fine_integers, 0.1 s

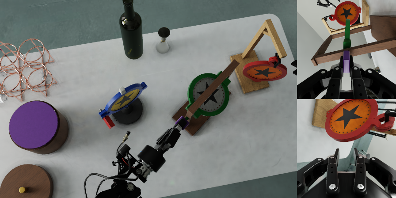R 501 -483 153, 73 28 -63, 53 35 77, 35. L 379 -92 130, 65 -76 1, 20 16 -97, 13. Camera 202 34 1011, 29 -4 -96, -14 -99 0
50101,-48267,15253,12338,20937,9123,3476,37939,-9240,13028,-4129,17871,-16458,1340

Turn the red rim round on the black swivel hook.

51464,-47535,14304,12319,21008,9043,3592,37950,-9324,12913,-3593,17869,-16021,0
